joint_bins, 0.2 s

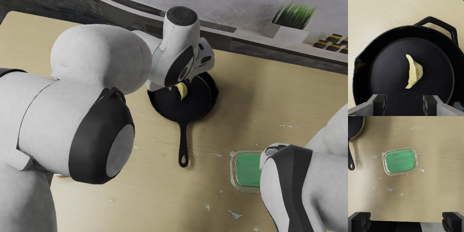R joints 1 -38 1 -159 1 120 46, 326 -211 300, -2 1 -100, 1 -100 -1, 78. L joints -4 33 -8 -110 7 142 -8, 615 100 95, 0 1 -100, 59 -80 0, 40. Camera 97 3 946, 43 9 -90, 21 -98 0

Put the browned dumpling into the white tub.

128 128 128 128 128 128 128 255 125 134 128 138 127 125 125 133
